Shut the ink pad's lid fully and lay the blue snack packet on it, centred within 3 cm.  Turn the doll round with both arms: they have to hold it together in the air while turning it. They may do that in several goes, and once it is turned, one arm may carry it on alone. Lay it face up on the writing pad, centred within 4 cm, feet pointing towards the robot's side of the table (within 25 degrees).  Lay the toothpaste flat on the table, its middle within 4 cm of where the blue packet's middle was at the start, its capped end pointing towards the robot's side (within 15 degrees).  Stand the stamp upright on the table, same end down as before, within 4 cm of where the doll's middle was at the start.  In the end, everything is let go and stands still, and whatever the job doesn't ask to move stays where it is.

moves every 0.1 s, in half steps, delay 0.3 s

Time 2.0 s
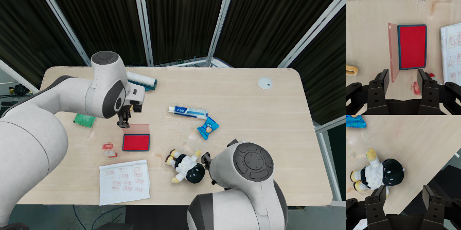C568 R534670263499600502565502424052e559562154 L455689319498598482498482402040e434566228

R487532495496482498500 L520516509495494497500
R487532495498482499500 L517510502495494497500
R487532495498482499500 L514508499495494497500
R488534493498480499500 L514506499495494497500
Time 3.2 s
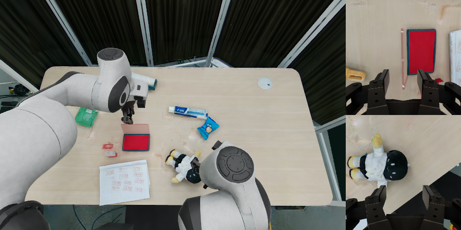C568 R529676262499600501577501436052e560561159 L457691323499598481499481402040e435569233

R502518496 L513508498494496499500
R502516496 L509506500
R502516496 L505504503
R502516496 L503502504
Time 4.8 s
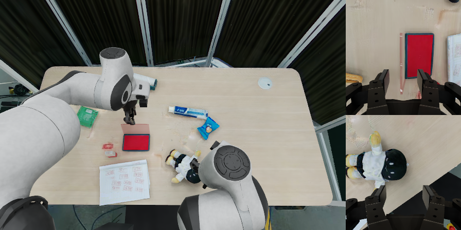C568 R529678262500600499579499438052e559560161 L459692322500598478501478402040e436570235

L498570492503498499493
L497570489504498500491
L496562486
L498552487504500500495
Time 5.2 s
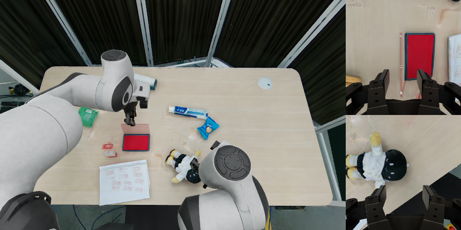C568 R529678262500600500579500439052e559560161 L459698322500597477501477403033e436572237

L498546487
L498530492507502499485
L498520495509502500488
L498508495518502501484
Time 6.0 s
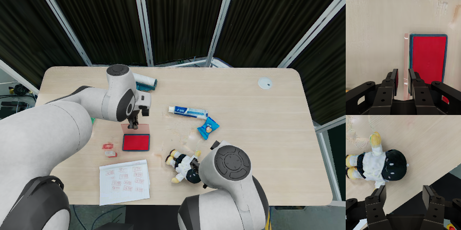C568 R529678262500600500579500439052e559560161 L459710321501598482502482402012e437574240

L490474451547502506500
L490478444544504506500
L489478441541506504500
L489482432530506503500
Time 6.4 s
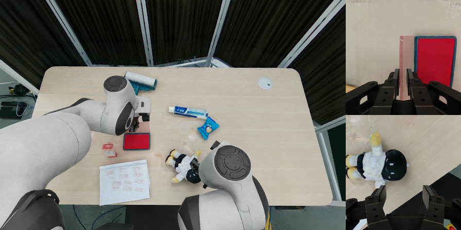C568 R529678262500600500579500439052e559560161 L460710321502600498504498400011e437571236

L491486426521506503500
L493488421512506502509
L498490421506506501509
L501496420500506500517
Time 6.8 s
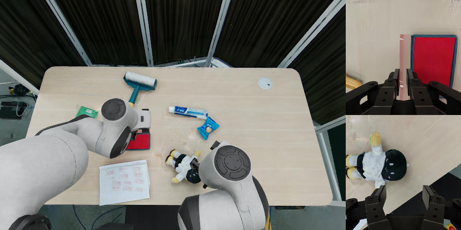C568 R529678262500600500579500439052e559560161 L459710315500599516504516401011e438567229

L501502420496506500509
L501512423491506500512
L502518426489506499500
L505524434485504498500
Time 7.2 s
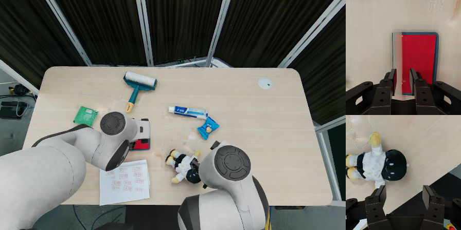C568 R529678262500600500579500439052e559560161 L458712306499599515504515401028e438565226

L501530444483506498500
L500530459480508498500
L498532471480508498500
L498530483488508498500
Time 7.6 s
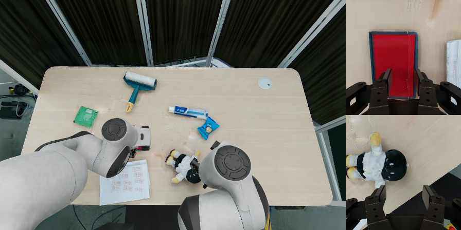C568 R529678262500600500579500439052e559560161 L459715299499600509505509401032e438565226

L501530494492508498500
L504528497496506498500
L504526497499506497500
L504522497499506497500
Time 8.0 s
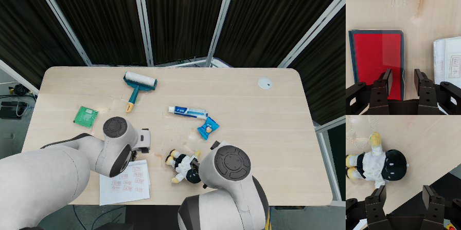C568 R529678262500600500579500439052e559560161 L458719295499600501504501400032e438566228

L503520499501506498500
L504522497501506498500
L504524497501506498500
L504498497501506498500
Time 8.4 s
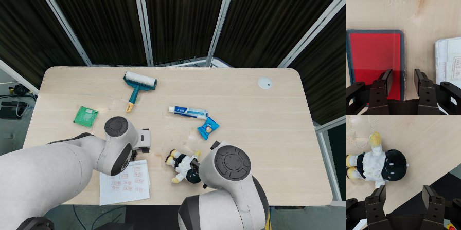C568 R529678262500600500579500439052e559560161 L458721295499600499505499400032e438567230

L504472497501508498500
L508442498501506498500
L510414499
L513388498501504498500
L507400495
L523410499504498502500
L542426507503490504500
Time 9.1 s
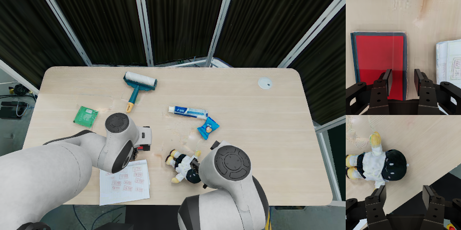C568 R529678262500600500579500439052e559560161 L459717296499600498505498400032e438566228

L560438515501484507500
L555454512501488507500
R490506497501504498500 L562464520501486510500
R481514497 L563472526502482513500
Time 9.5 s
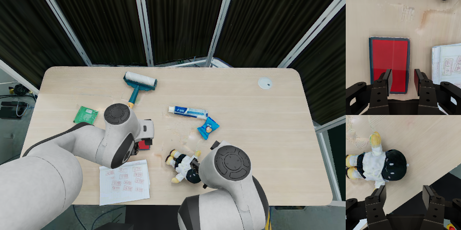C568 R529678262500600500579500439052e559560161 L463705298499600498510499400032e437562219

R472522493502508496500 L568478533503478515500
R472522493502508496500 L556488531502484513500
R457536495501512494500 L564494529502484513500
R446548498501516494500 L569498524501482514500
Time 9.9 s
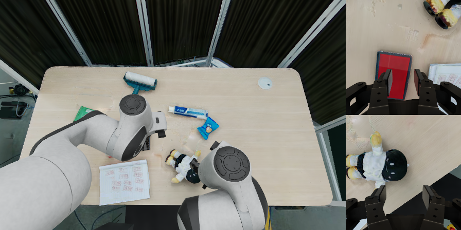C568 R529679262500600500579500439052e559560161 L474698301496600497521498402032e439563219

R434560500500518491500 L578496525500476516500
R442556502497516494500 L565498520501484514500
R438562505497516494500 L568498513503482515506
R435564510497516494500 L571498505503480515506
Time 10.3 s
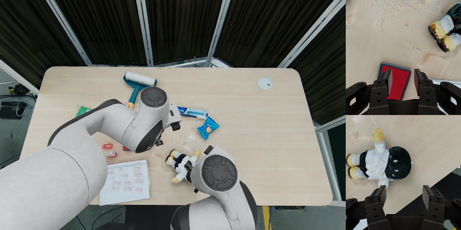C568 R523683261503600504576501435052e557559163 L486696305492600496535499406032e443565223

R427568517498518492500 L579498498502476517506
R437556515496516491500 L562498500503482515500
R438552521495514493500 L565498495503482515505
R443550525495514493500 L567500491505480516505
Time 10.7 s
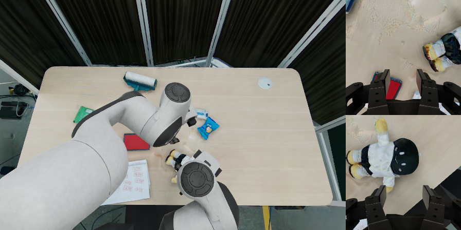C568 R516690260506600506572500430052e553558171 L498695304488599493547499412038e448568226

R443550528497516494500 L573500483505478516505
R453544527496514495500 L561500488504484514500
R465536522495512497500 L563500485504484514506
R478526520496508500500 L561502481504482514506
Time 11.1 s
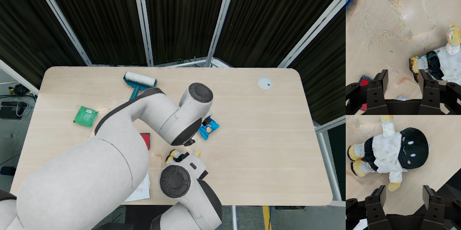C568 R509695260510599506569497428052e548557179 L507694302484598490557501418043e453570228

R485518519496508500500 L559502480504480514506
R489514517497506501500 L557502479504482514500
R490512515497506501500 L538502489504490509500
R488512514496506500500 L531502494504492509505
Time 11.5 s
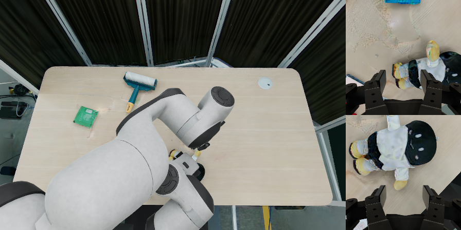C568 R506698261512599506567496426052e546557186 L518694297480597488566504425049e458573230

R489512512496506500500 L524500497503494506505
R489512512496506500500 L521498495503492506505
R489512512496506500500 L522498494503494506500
R489512512496506500500 L522498494504496505500
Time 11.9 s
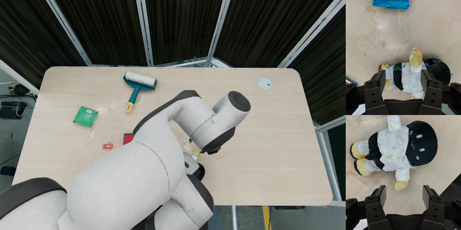C568 R506698262511599506567497426052e545557186 L525695293477596486571507430052e462576231

R489512512496506500500 L519498495504496505500
R490512510496506500500 L518498496503496504500
R492512507 L516498495503496504500
R495510504 L515498497
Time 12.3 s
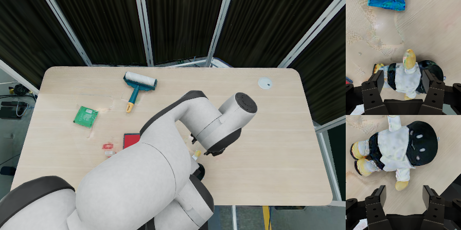C568 R505698262511599506566497425052e545557187 L529695292476596485574508433054e464577231

R497504501 L510500499
L506500501
hold
L501498503
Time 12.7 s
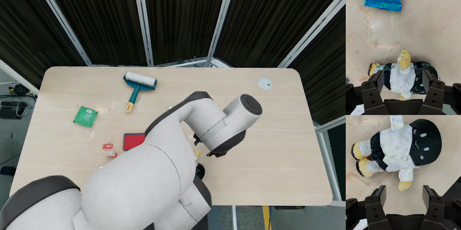C568 R504700263511599504565496424052e544558190 L531695290475596485575509435054e465578231

L501496503
L501496503
L501496503
L501496503
L499496502
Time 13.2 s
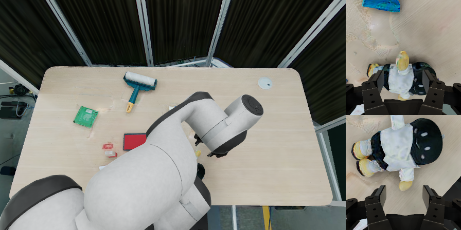C568 R504700263511599504565496424052e544558190 L532695290475596485576509435054e466578231

L498498504
L498498504
L495498504
L495498504
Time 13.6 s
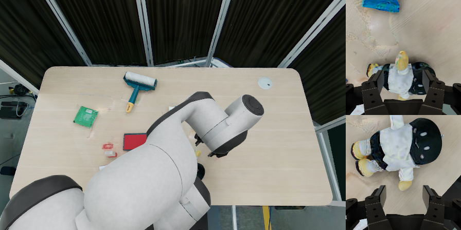C568 R504700263511599503564495424052e544558190 L532695290475596485576509435054e466578231

R504520502 L492520502499502502500
R505542503 L488540500497502501500
R507566504503500499500 L482562499496502500500
R503584504 L480576498494504499500
R500590500 L479578500495504497500
R499588497497500505500 L479572497497504496500
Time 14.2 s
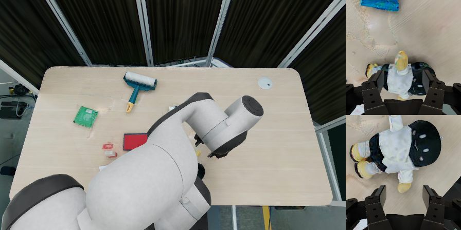C568 R505701264513599504564495424052e544558192 L531697289474595484576509435054e466579232

R498572499497500505500 L480558498498504495500
R497560505499500506500 L483544498501506494500
R495544509 L484530500503506495500
R495534509 L486522501503506495500
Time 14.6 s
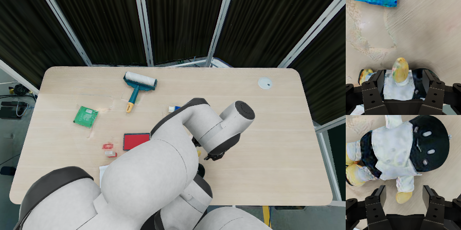C568 R506712264514599505564495424052e542560203 L529708288473594481576508436054e468583235

R494526506 L486514501502506496500
R494518503 L486510504502506496500
R494514503 L487508507502506496500
R492510502 L489506508503506495500
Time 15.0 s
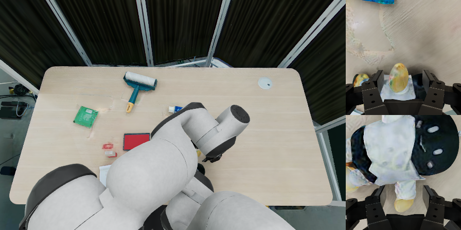C568 R507718264514599504564495423052e541563211 L528713287474594480576508436054e469584237

R492510502500500504460 L489506508503506495460
R493510501500500504460 L489504508503506495460
R493510501500500504460 L489504508502506496460
R493510501500500504466 L489504508502506496461
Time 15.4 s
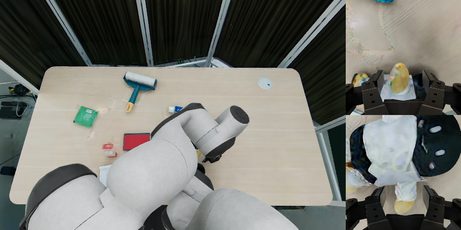C568 R507718264513599504564495423050e541563212 L528713287474595480576508436053e469584237

R493510501500498504480 L490504506502506496476
R494510499500498504480 L491504504502506496485
R494510499500498504480 L491504504502506496485
R494510499 L491504504502506496485
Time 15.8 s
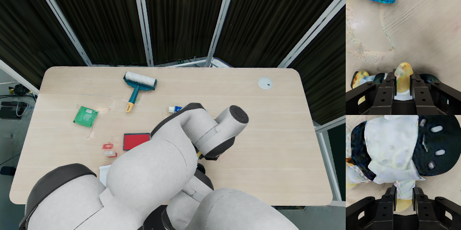C568 R507718264513599505564495423020e541563212 L528713287474595480576508436015e469584237

R494510499 L491504504502506496490
R494510499 L491504504502506496490
R494510499 L491502504502506496490
R495508497 L491502504
R496490495 L489482503
R495472493 L490464501
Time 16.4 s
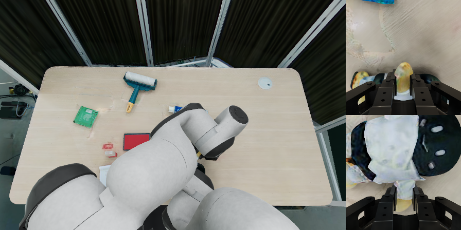C568 R507719265513599505563496423020e541563212 L528713287475595481576507435015e469584237

R495442493 L490436501
R498414492 L490408501
R501394489 L494386499
R508382486502496496490 L499374497
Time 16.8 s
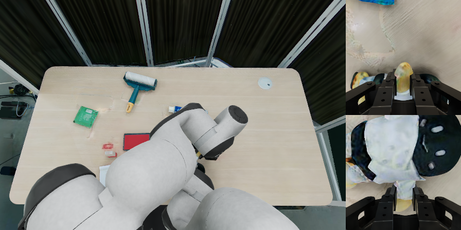C568 R506718265512599504563496422020e541563211 L528713288475595481575507434015e468584236

R512396482503494495490 L504388493
R515416476501494494490 L505408487
R514446471500494496490 L505440482
R513468468497494496490 L502464480
